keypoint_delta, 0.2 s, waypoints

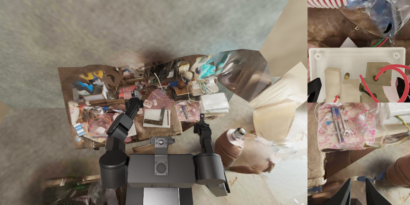R 303 1145 578, 0 75 66, 100 1 -2, 19. L -186 1239 805, -13 94 33, 98 7 18, 98. Camera 1275, -1 83 56, 100 2 0

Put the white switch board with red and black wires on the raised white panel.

R500500500496500500505501500 L500505500503500500494499497
